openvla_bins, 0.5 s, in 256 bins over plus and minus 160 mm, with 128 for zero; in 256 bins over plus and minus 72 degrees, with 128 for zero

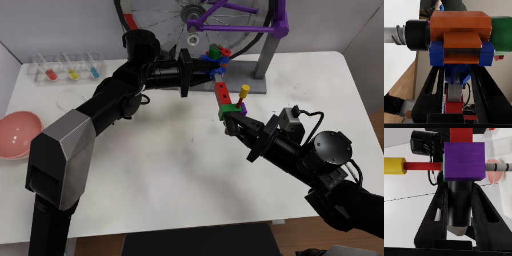R 81 -15 494, -80 -53 28, -10 58 81, 23. L 51 -135 577, 96 -14 26, 13 -59 -80, 30. Camera 696, 0 -42 -91

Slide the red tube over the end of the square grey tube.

129 126 130 128 129 129 0 131 131 125 128 129 130 0
